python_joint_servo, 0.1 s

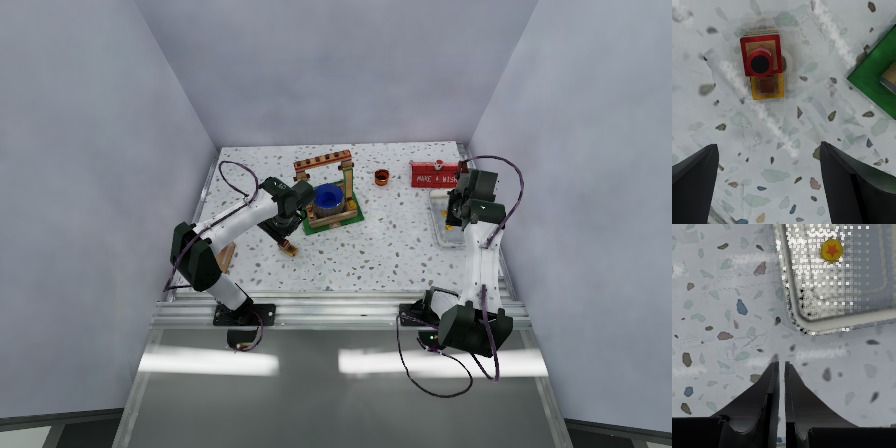R joints -15 58 62 -55 -5 -6, 243 -355 204, 63 -9 -77, -13 -99 1, 3. L joints -41 90 78 -81 -25 -97, 229 160 141, 25 35 -91, 83 -56 1, 57. Camera -208 -47 932, 51 5 -86, 1 -100 -5
right.servo_j([-0.259, 1.012, 1.087, -0.966, -0.081, -0.108])
right.gripper.move(0.003)
left.servo_j([-0.719, 1.579, 1.363, -1.421, -0.440, -1.693])
left.gripper.move(0.057)

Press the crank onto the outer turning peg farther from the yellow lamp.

right.gripper.move(0.002)
left.servo_j([-0.698, 1.638, 1.183, -1.200, -0.529, -1.758])
